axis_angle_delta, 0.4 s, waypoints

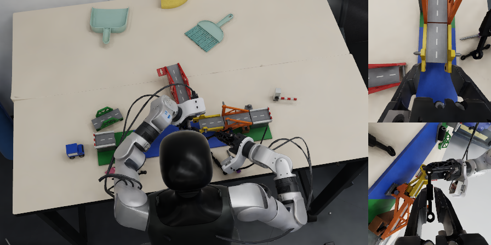R 273 -120 95, 66 66 -35, -5 50 86, 12. L 335 -63 59, 3 -61 -80, -100 -6 1, 52. Camera -355 48 1332, 48 -5 -87, -10 -100 0

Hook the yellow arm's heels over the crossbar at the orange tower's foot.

right position: 0.6 0.0 -0.6; rotation: -0.11 0.07 -0.99 0.8; gripper: 0.0
left gripper: 3.9
